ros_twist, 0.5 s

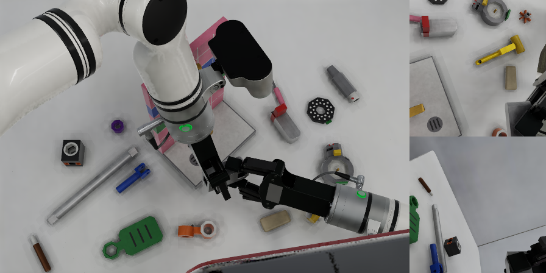R 290 -20 161, 47 88 -9, 31 -7 95, 33. L 288 11 164, -23 -18 -96, -92 -28 28, 24. Camera 100 55 831, 35 -6 -93, -16 -99 0

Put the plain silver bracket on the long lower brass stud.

right_twist: {linear: {x: 0.005, y: 0.011, z: -0.001}, angular: {x: 0.00, y: 0.00, z: 0.00}}
right_gripper: {position: 0.033}
left_twist: {linear: {x: 0.000, y: 0.000, z: 0.000}, angular: {x: 0.00, y: 0.00, z: 0.00}}
left_gripper: {position: 0.000}
